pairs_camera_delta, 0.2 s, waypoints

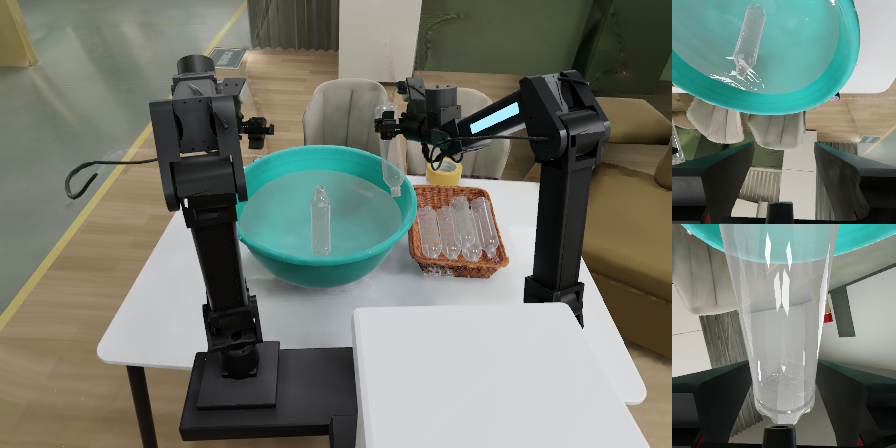R 116 -231 1072, -51 -29 81, -86 11 -51, 50. L -180 -163 945, 24 11 96, -96 -8 25, 56. Camera 847, 1 -79 -62

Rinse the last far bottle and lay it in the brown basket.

R: position x=+23 y=+8 z=+13 rotation rx=-6.6 ry=+2.0 rz=+0.3 grip=-41 | L: position x=+0 y=+0 z=+0 grip=+1
